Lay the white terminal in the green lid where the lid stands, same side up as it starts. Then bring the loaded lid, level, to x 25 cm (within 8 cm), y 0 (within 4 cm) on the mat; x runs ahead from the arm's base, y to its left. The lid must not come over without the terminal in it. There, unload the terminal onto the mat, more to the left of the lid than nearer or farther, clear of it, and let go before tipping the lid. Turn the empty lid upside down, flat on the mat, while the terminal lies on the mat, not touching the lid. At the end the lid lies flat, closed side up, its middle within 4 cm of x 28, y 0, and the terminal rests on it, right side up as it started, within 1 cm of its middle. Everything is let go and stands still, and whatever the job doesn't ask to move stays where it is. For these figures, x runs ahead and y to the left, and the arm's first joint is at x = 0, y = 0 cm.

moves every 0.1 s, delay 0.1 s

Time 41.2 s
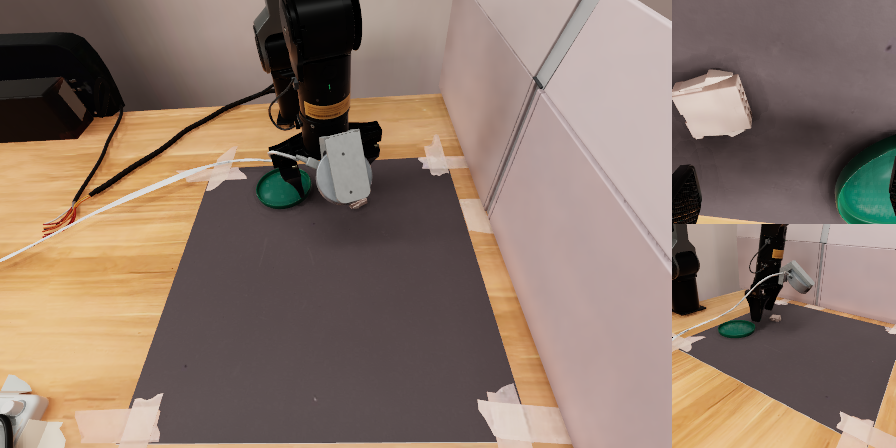C551 R490586340495599513404499473087

R475495507508512501507
R476495507508512501500
R478496507507511501500
R482496506506510501500
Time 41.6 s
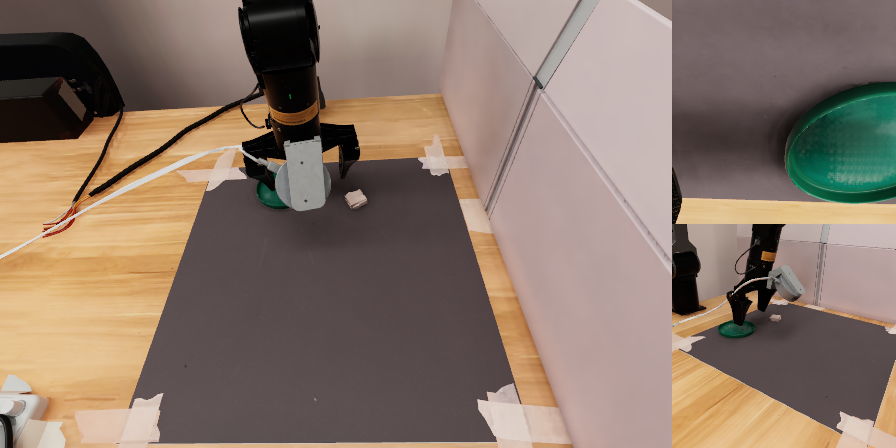C551 R482585343496597522401499486099

R484496505505509500500
R487496504505507500500
R488496503504506500500
R493496501503504500500
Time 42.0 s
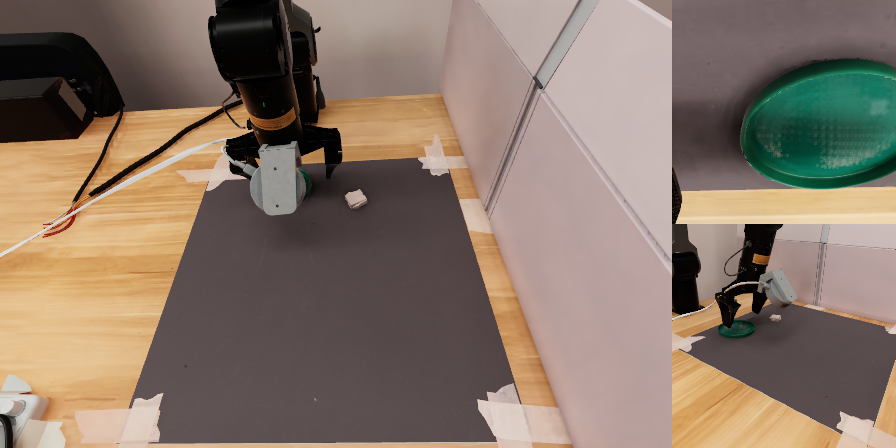C551 R477586345498596528400499495099

R493496501502504500500
R492496502503504500500
R491495502503505500500
R492495502503505500500
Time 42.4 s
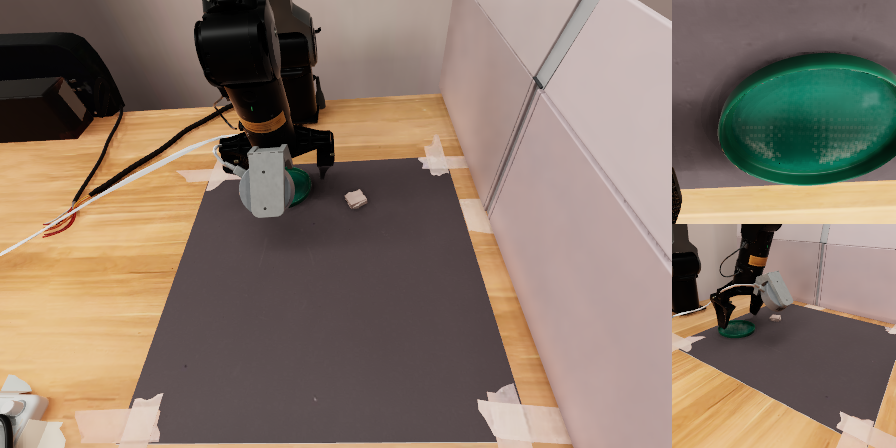C551 R474586345499595530400499499099

R495496501502503500500
R497496500
R498496500
R498496500
